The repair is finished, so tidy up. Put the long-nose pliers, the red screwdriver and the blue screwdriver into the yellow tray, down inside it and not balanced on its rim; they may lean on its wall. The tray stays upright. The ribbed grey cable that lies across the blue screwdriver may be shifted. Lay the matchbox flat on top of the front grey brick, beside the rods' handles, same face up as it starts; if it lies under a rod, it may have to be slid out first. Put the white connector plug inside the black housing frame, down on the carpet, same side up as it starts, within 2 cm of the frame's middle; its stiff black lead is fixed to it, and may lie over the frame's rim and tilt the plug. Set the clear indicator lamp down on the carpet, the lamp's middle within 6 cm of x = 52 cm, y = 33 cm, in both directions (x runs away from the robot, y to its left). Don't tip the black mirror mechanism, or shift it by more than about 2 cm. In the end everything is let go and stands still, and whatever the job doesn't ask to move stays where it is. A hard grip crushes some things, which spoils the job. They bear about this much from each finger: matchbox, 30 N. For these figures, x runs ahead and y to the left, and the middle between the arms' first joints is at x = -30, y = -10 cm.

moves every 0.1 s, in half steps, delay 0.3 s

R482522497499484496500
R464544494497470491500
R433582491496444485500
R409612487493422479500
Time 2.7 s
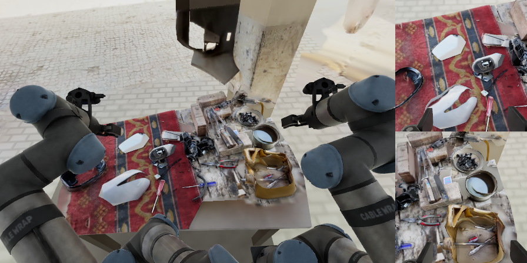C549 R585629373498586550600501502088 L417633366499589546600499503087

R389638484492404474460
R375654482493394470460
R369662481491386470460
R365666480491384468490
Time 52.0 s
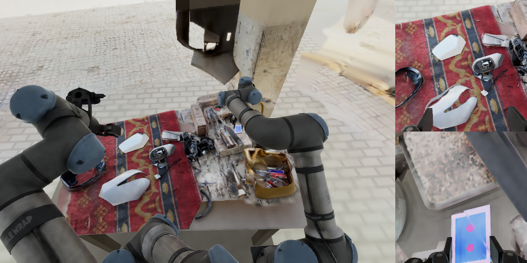C549 R564736466497597474401500511046 L417633366499589546600499503087

R504492503
R502494502
R502496502
hold
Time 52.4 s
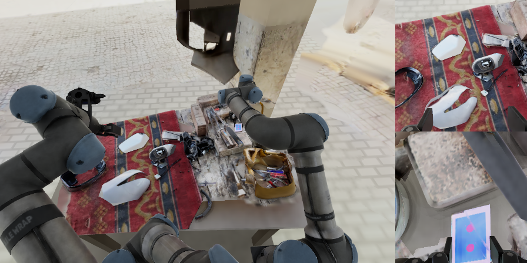C549 R564734466497597474401500511046 L417633366499589546600499503087

hold
hold
hold
hold
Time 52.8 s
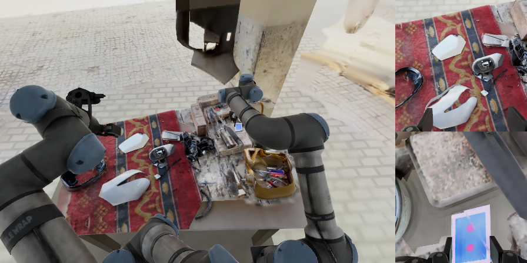C549 R564733466497597474401500511046 L417633366499589546600499503087

R502478488500490500500
R504456476500482500500
R514436439500464500500
R519424406498450500500
R524436380498442500500
R528452365500440500500
R523486382500452500500
R520516404500462500500
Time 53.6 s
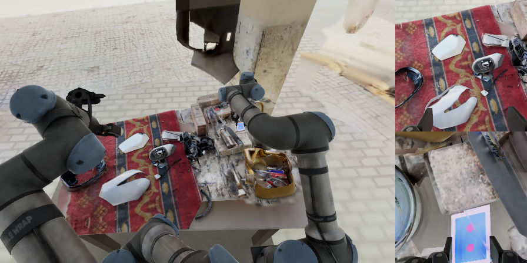C549 R566726461501597474400500499046 L417633366499589546600499503087

R512538437500476500500
R506552462500486500500
R501552480500492500500
R500548490
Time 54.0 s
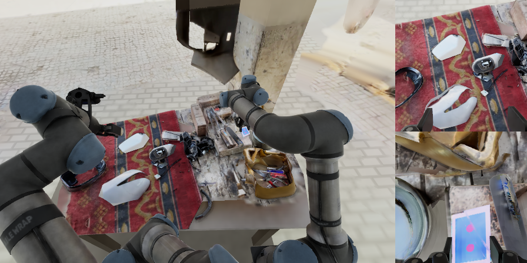C549 R569723447506597475403500478046 L417633366499589546600499503087

R499536494
R499526496
R499516496498500500507
R498508498498500500507
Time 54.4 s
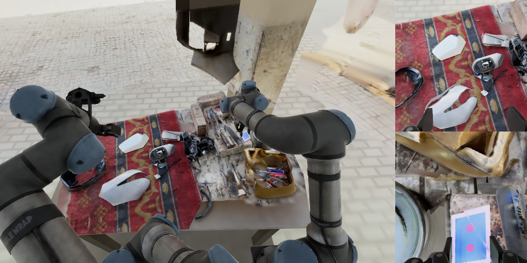C549 R570728444507597476404500473046 L417633366499589546600499503087

R498506498498500500507
R498504498498500500507
R498504500
R498504500
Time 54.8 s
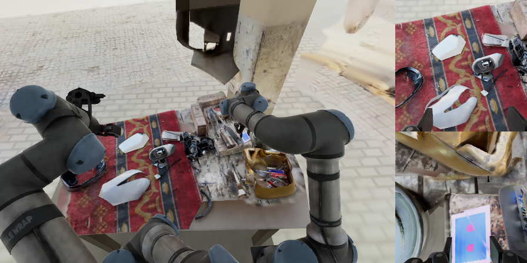C549 R570730443507597475404500473047 L417633366499589546600499503087

R498504500
R498504500
hold
hold
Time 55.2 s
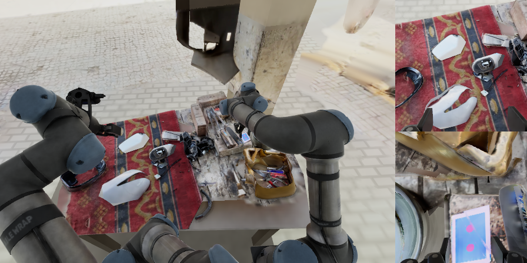C549 R570730443507597475404500473053 L417633366499589546600499503087

hold
hold
R499480504 L507528505499482496500
R496462510 L514554512495466491500
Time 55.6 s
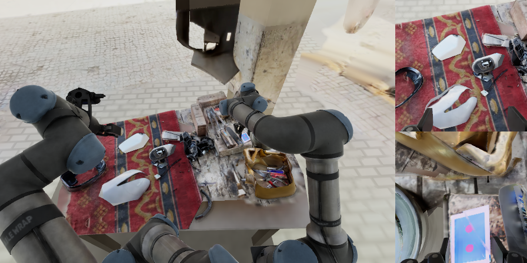C549 R570731443507596475404500473053 L417633366499589546600499503087

R495426517 L525602520492436485500
R494394523 L536640528489412478500
R494366521502500500536 L543670533488392474460
R495350517502500500536 L549688536486380471460
R496356512502500500536 L552698539486374471460
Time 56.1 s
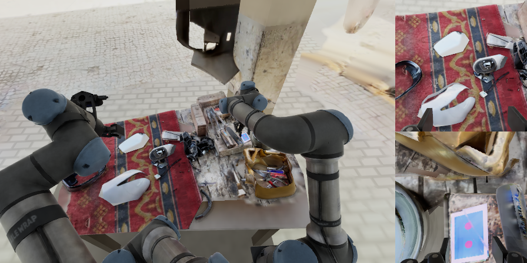C549 R569727444507596474404500473053 L419639367496590544599496516087

R499368506502500500536 L554706539485370469490
R499404504500500500528 L556712540485366469472
R500436502500500500512 L558716540483364469487
R500464500 L561718538483362469500
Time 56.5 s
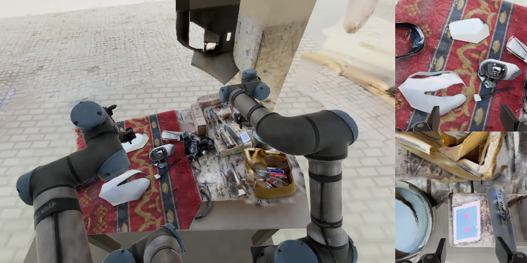C549 R568712446507597475404500473068 L424659371489593535580488558066

R500480500 L561720538483362469500
R500488500 L561720538483362469500
R500492500 L561718538483362469500
R502494500 L559710536483368469500
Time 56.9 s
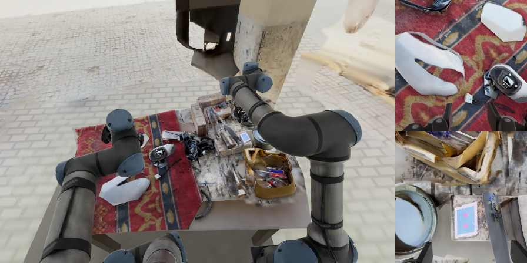C549 R568703447507596475404500473088 L430683376486597522537485592046

L557702536485374469500
L548670528486394475500
L539640523489412480500
L528594515492440487500
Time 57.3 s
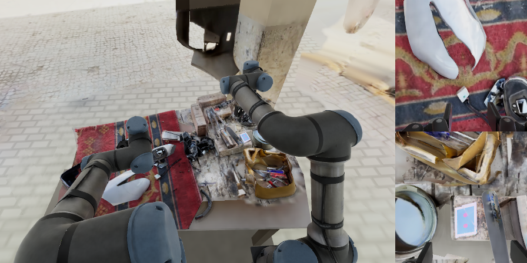C549 R568702447507596475404500473088 L437709381491599508480491598046

L516558511495464491500
L509530506499480496500
L505514505498490498500
L502506502
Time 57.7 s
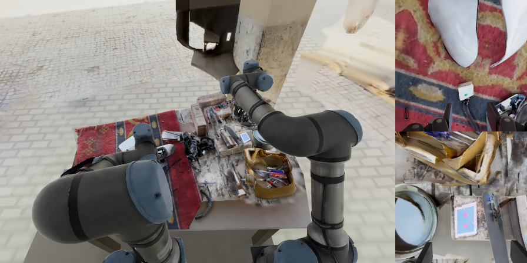C549 R568701447507597475404500473088 L442727384498600501444499583046

hold
hold
hold
hold
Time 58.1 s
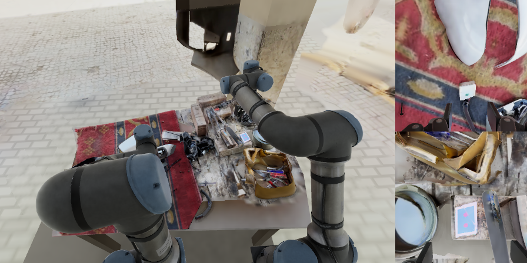C549 R569701447507597475404500473088 L443729384500600500439500579046

hold
L500524500500504500500
L502550500
L502574500502506500500
L502590500502508500500
L502584500502506500500
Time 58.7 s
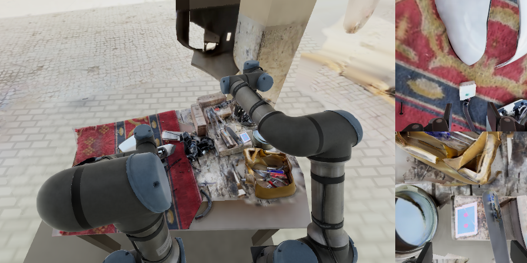C549 R569701447507597475404500473088 L443730385500600499439500579046

L500574500
L500562498
L500552498
L500536498
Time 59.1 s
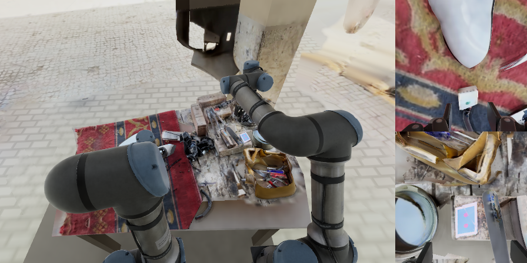C549 R569701447507597475404500473088 L443740385500600500441500581046

L500524498
L500512498500500500460
L500504500500500500460
L500500500500500500460
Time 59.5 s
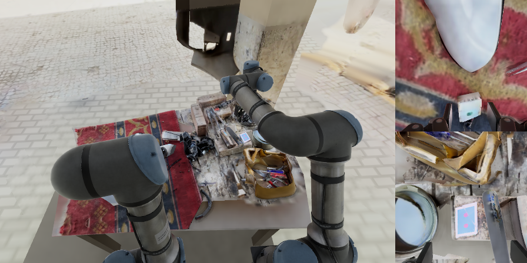C549 R569702447507597475404500473088 L443746385500600500441500581046

hold
L500498500500500500468
L500498500500500500473
L500480500500500500473
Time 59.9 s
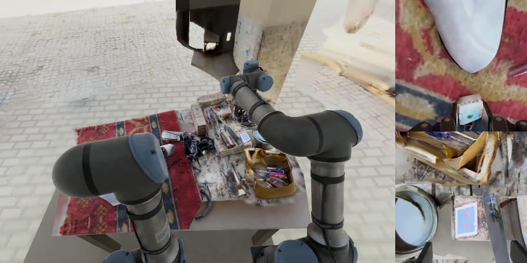C549 R569702447507597475404500473088 L443747385500600500441500581030

L500464500500500500473
L500444500
L500430500
L500442500
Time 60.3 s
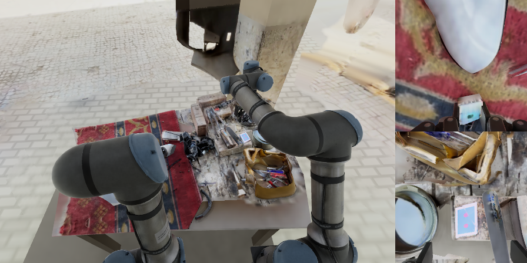C549 R569702447507597475404500473088 L443746385500600500441500581027

L500458500
L500474500
L500486500
L500494502
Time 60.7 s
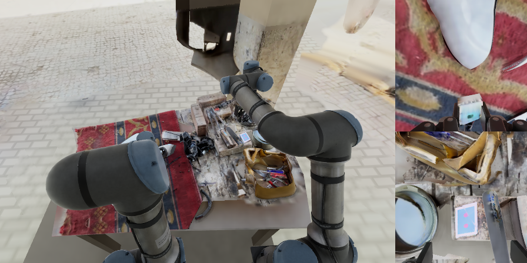C549 R569702447507597475404500473088 L443740385500600500441500581027

hold
hold
L500504500
L500506500
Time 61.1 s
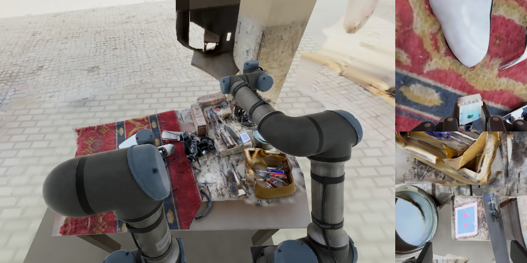C549 R569702447507597475404500473088 L443737384500600500441500581027

L500504500
L500504498
hold
hold
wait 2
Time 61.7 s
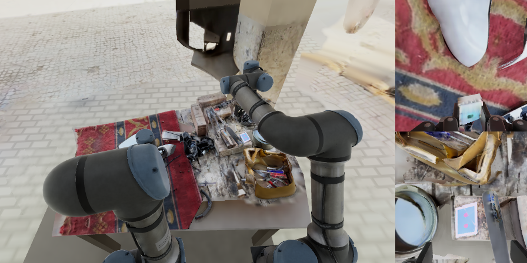C549 R569702447507597475404500473088 L443737385500600500441500581027

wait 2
L498470502502496498490
L498440502505492497490
L473412504507484493490
L450394506511478492490
L400412506514472490490
L357436505516468488490
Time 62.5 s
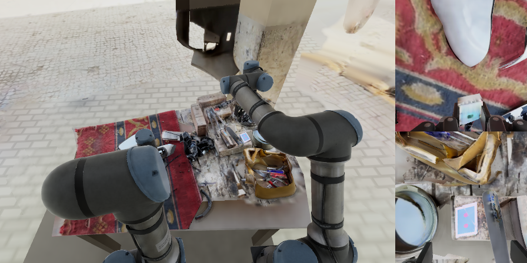C549 R569702447507597475404500473088 L443735384501600501440500580027

L321460507516468488490
L296480505516466488490
L282490505516466488490
L276494504518466489490
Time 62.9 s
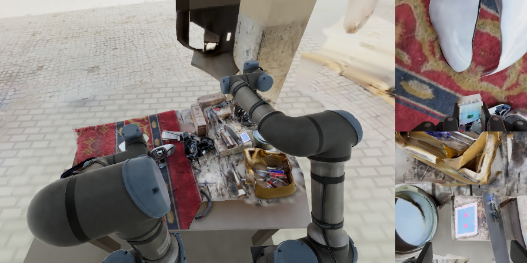C549 R569702447507597475404500473088 L433724385504600506432498573027

L272496506518466489490
L270498505518466489490
L270498505518466489490
L268500505516466488490
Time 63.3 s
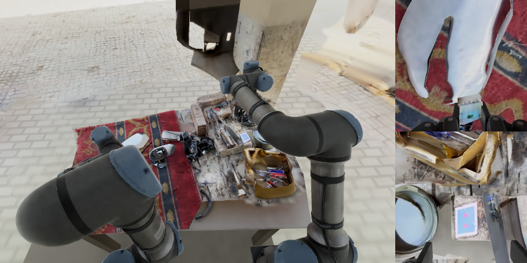C549 R569702447507597475404500473088 L408722386508599513422498563027

L270506505516466488490
L270516505516466488490
L285540504516468488490
L297562503516468488490
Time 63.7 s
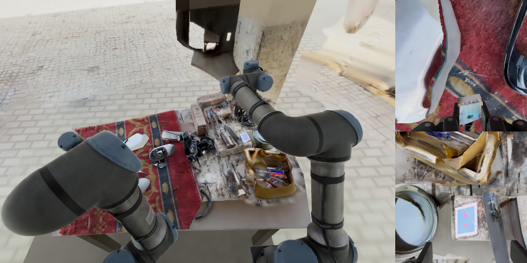C549 R569702447507597475404500473088 L381722387510597522414498551027

L342586503514476490490
L382602501509482493490
L427606500507488497490
L458602499504494499490
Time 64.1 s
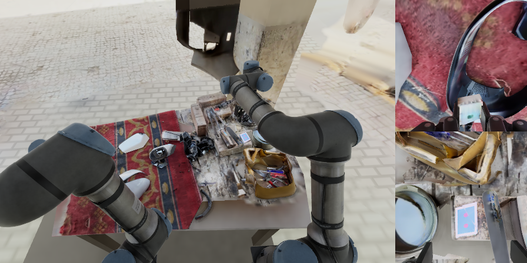C549 R569702447507597475404500473088 L355726388512595530408499539027

L478586500
L488570500
L494548499
L496530499
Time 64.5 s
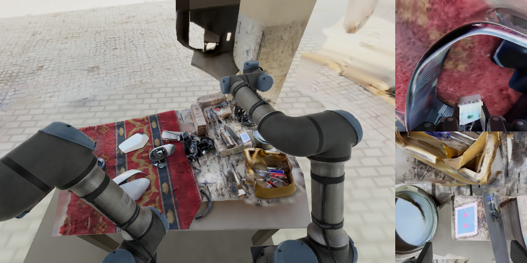C549 R569702447507597475404500473088 L345738388512594533406500533027

L498516498500500500515
L498506498500500500515
L498502498500500500515
L500500498500500500515
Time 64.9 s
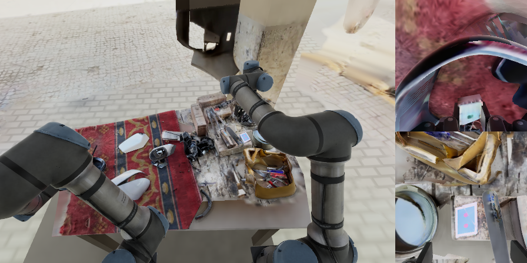C549 R569702447507597475404500473088 L344745388512593534406500533027

L500498500500500500511
hold
hold
hold
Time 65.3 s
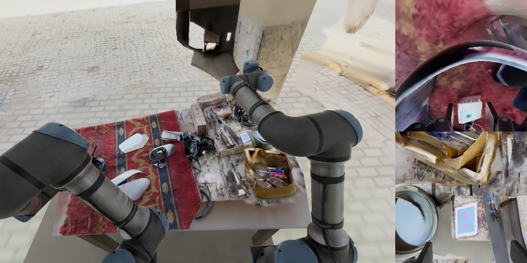C549 R569702447507597475404500473088 L343746388512593534406500533042

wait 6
L496472489
L491442478
L494410473
L499388467
L537394494498514502540
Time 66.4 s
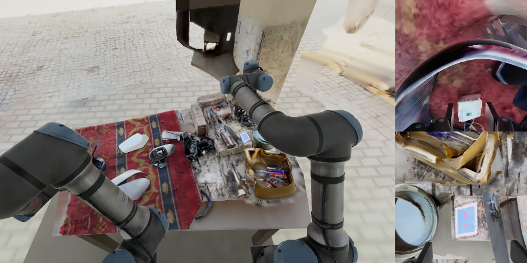C549 R569702447507597475404500473088 L343744388512593534406500533042

L571408522497524504540
L617430555495538505540
L649446581495548507540
L670464599492552509532
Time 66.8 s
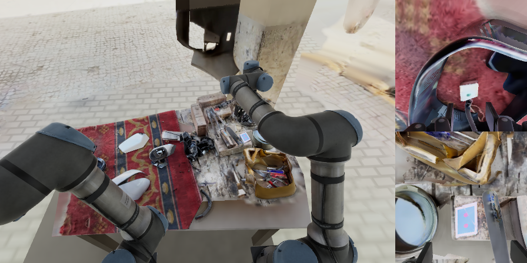C549 R569702447507597475404500473088 L344732385512593534406500534042

L685478609492556509518
L691488612492556509505
L694494615494558509505
L696498615494558509500
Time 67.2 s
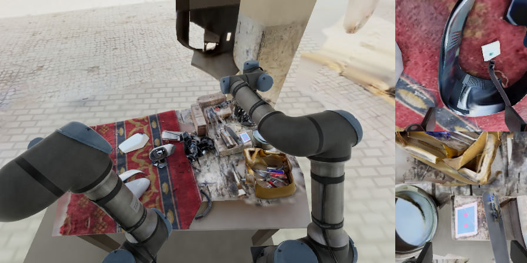C549 R569702447507597475404500473088 L360725394515594529414498551082

L696502615492558509500
L698504617492558509500
L698504617492558509500
L698504617492558509500
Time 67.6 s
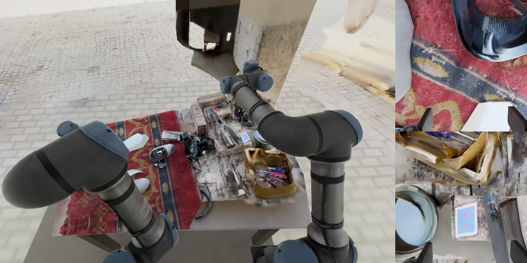C549 R569702447507597475404500473088 L383724408518596523428497570087

L698504617492558509500
L698506615492558509500
L698508615492558509500
L696512615494558509500
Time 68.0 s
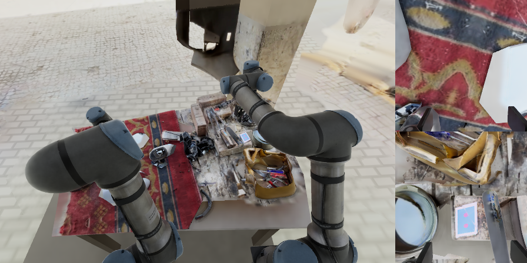C549 R569702447507597475404500473088 L406723422519597516447497585087

L696516615494558509500
L691524612494558509500
L687530609492556509500
L657530592494548509500
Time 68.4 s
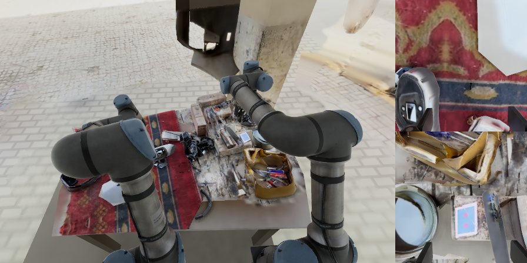C549 R569702447507597475404500473088 L430724436518598509469497595087

L632530576495540507500
L589524549495526505500
L554518529497516504500
L530512515498508502500
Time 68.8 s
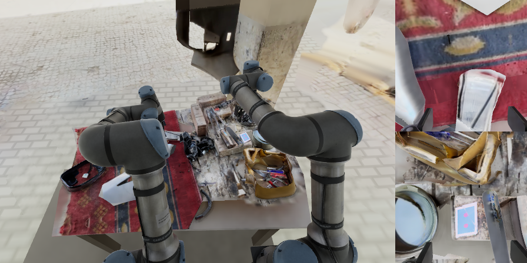C549 R569702447507597475404500473088 L451726450516599503492499600087

L513508506
L506508503
L502506500
L500506500
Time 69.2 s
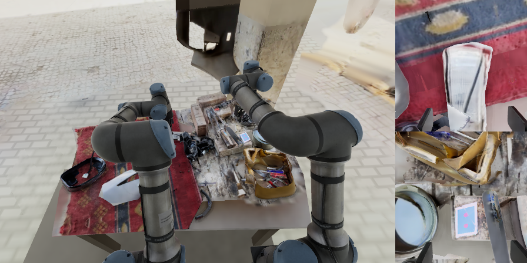C549 R569702447507597475404500473088 L460728454514599500500500600087

L500504498
hold
hold
hold
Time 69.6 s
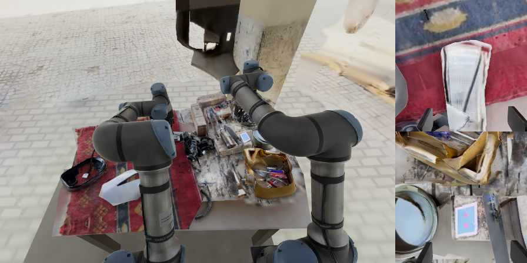C549 R569702447507597475404500473088 L460728455514599500501500600087

hold
L502524498
L504548499500496500500
L506572499
L511590498500494500500
L511584498
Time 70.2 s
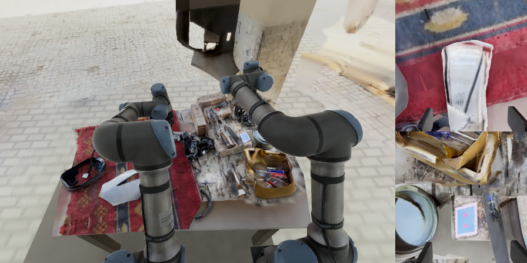C549 R569702447507597475404500473088 L460730454514599500501500600087

L509572497
L508560499
L506550499
L506536501
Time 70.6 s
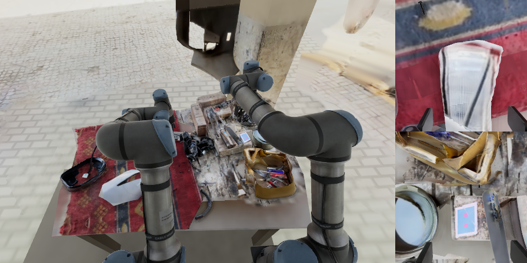C549 R569702447507597475404500473088 L461739454514599500499500600087

L504524501
L502512500500498500460
L502504500500500500460
L500500500500500500460
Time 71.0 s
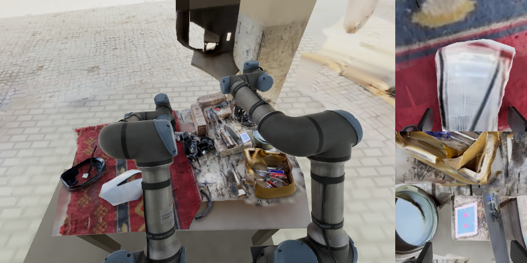C549 R569702447507597475404500473088 L462745454514599500498500600087

L500496500
L500496500500500500460
L500498500500500500460
L491486507500500500460
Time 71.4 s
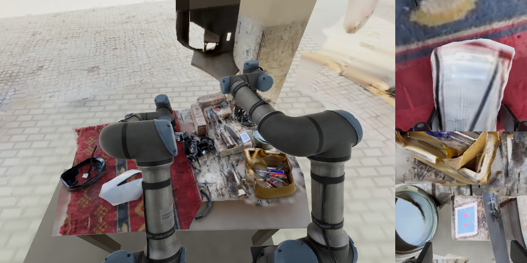C549 R569702447507597475404500473088 L462746454514599500498500600072

L482476513500500500460
L466464523
L450454532
L442450535
